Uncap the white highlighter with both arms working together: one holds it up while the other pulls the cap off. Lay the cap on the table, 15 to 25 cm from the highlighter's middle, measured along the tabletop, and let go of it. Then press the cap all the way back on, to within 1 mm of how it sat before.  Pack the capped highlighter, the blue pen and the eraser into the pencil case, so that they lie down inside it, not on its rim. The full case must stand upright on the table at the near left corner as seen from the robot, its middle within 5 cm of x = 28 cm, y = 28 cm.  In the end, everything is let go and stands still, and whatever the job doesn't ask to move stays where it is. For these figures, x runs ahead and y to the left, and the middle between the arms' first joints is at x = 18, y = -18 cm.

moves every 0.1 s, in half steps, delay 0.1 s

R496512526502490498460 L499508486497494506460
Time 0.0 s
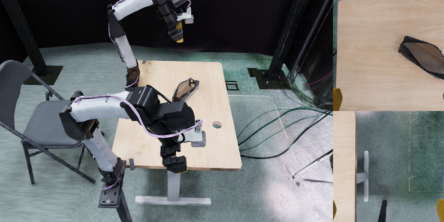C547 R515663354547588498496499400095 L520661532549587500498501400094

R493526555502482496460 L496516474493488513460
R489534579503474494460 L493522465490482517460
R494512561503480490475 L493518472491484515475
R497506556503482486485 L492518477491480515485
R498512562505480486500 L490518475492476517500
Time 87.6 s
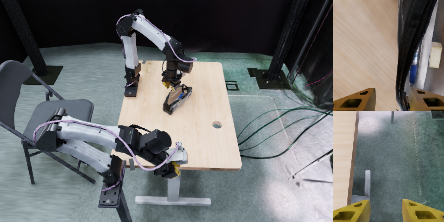C547 R512706364568573497495500400029 L506719494498600501577502437030

L512526495
L510528495
L510528495
L510528495
L510528495
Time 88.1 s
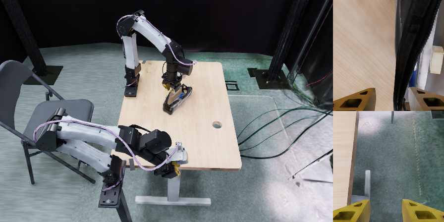C547 R512706364568573497495500400029 L506722493499600500577501437030

L508522495
L508516495
L508512495
L508510497
L506510497
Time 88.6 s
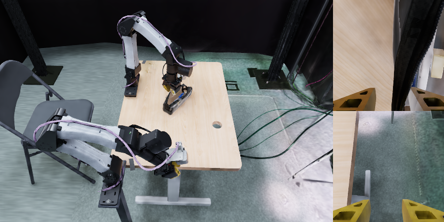C547 R512706364568573497495500400029 L506724493500600500577500437030

L504508498
L504504500
hold
hold
hold
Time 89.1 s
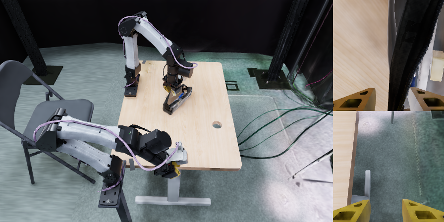C547 R512706364569573497495500400029 L507725493499600500577501436030

hold
L500500502500500500495
L500500500500500500495
L500500500500500500494
L500500500500500500494
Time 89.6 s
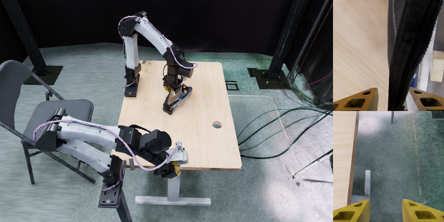C547 R512706364569573497495500400029 L507725493499600500576501436025

L500500500500500500494
L500500500500500500494
L500500500500500500494
L500500500500500500494
L500500500500500500495
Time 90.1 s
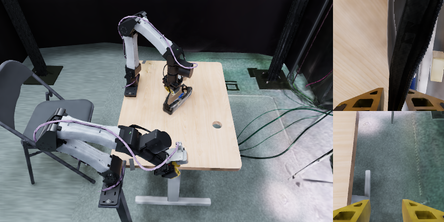C547 R512706364569573497495500400029 L507725493499600500576501436014

L500500500500500500495
L500500500500500500495
L500500500500500500495
L500500500500500500495
L500500500500500500495
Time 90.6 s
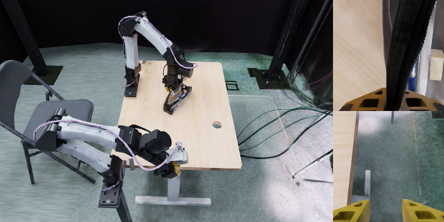C547 R512706364569573497495500400029 L507725493499600500576501435007

L500476500500500500507
L500454502
L496440526500512500500
L496434549500524498500
L491444575498536498500
L486456586500546498500
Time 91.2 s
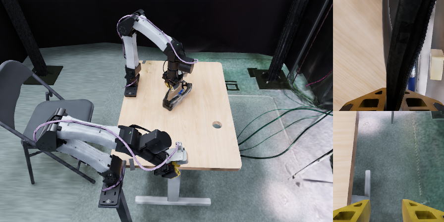C547 R512706364569573497495500400029 L507720497498600501573502432007

L488470563500542498500
L480480562500546500500
L476486568500550502500
L480486562498542500500
L478486566498544498500
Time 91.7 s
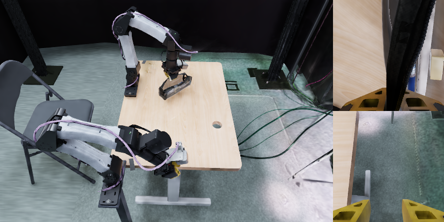C547 R512706364569573497495500400029 L505716513498600501557502418007

L476486566498548498500
L475488561498544498500
L474488565498544498500
L472490567498548498500
L476492563498544498500
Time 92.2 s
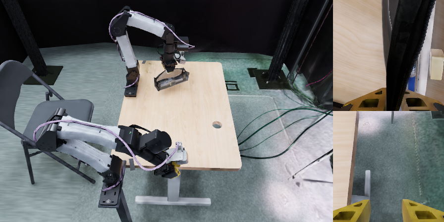C547 R512706364569573497495500400029 L502714527498600501538501408007

L472494563498546496500
L470494565498550496500
L471494559498544496500
L473494559498548496500
L469496559498552496500
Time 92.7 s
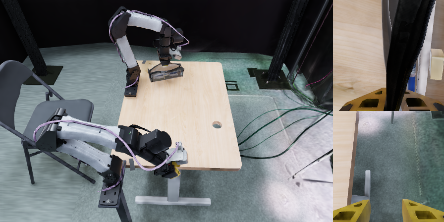C547 R512706364569573497495500400029 L496715542498600500519501402007

L471498553497546494500
L465500555497548494500
L465502557497552494500
L473502553499546492500
L471506553499550492500
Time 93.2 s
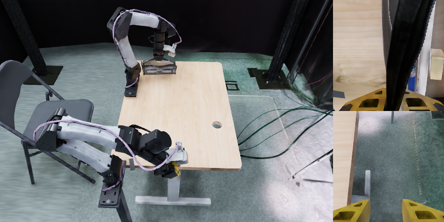C547 R512706364569573497495500400029 L488715555497600500497499400007

L471508553499552494500
L471510551497546494500
L478516542499542494500
L487518533499536494500
L490520527499530494500
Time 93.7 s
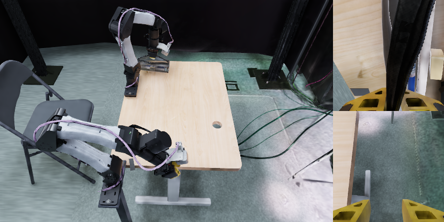C547 R512706364569573497495500400029 L480718565497600499474498403007

L494518523499524494500
L499518516501518494500
L505516508501512494500
L506518503501508494500
L506518503499504494500
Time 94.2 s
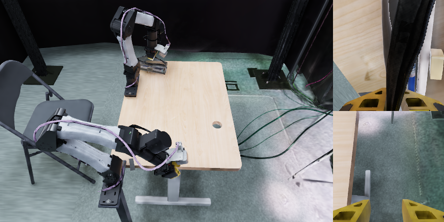C547 R512706364569573497495500400029 L478722568497600499463498407007

L506518503499502494500
L508516503499502494500
L508510501499502494500
L508504501499500494500
L508502499499500494500
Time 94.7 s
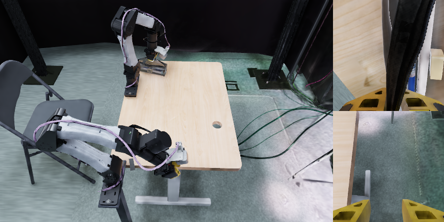C547 R512706364569573497495500400029 L478725568497600499462498408007

L508502499499500494500
L506502499499500494500
L506502499499500494500
L506502499
L504500500
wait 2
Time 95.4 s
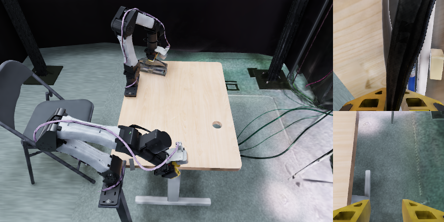C547 R512706364569573497495500400029 L479725568499600499462499408007

hold
L502500500500500498521
L502500500500500498521
L502498500500500498513
hold
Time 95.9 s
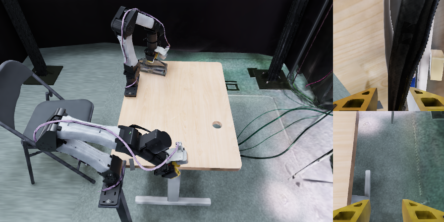C547 R512706364569573497495500400029 L479725568500600499462499408027

hold
hold
L500466500
L500438500
L500410502
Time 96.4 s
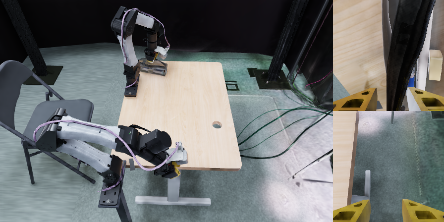C547 R512706364569573497495500400029 L479724568500600498462498408028

L500398500
L492406483
L485416465494500505500
L482422455493500507500
L482420453493500507500
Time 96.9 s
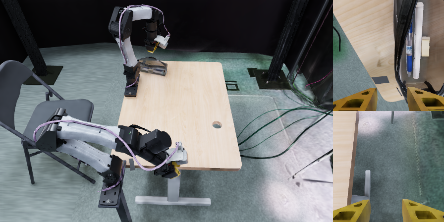C547 R512706364569573497495500400029 L479706569502600502462502408028

L487444467494498505500
L490468477494498505500
L492490483494498505500
L497494490
L502494496
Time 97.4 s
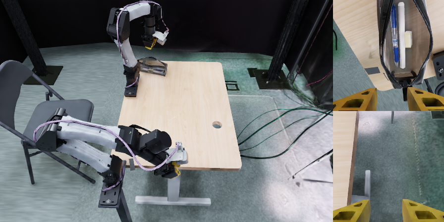C547 R512706364569573497495500400029 L477699564501600499461500408028

L502494496
L504494498
L502494500
L502496502
hold
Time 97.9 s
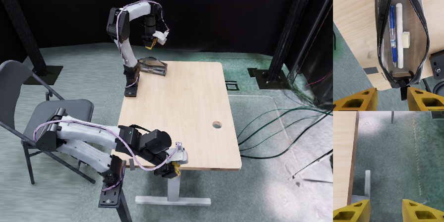C547 R512706364569573497495500400029 L477698564500600499462499408028

hold
hold
hold
hold
hold
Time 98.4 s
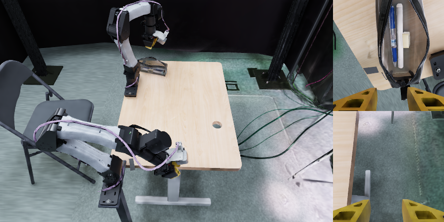C547 R512706364569573497495500400029 L478697564500600499462499407028

hold
hold
hold
hold
hold
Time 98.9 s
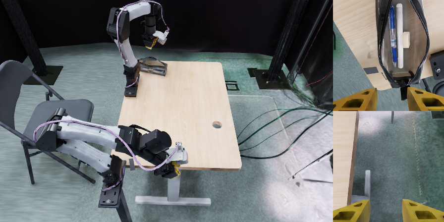C547 R512706364569573497495500400029 L478698564500600499462499407028

hold
hold
hold
hold
hold
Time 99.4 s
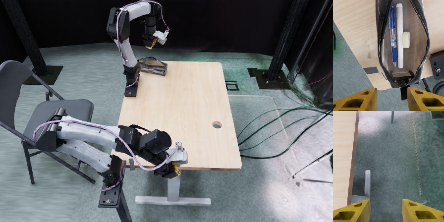C547 R512706364569573497495500400029 L478698564500600499462499407028

done
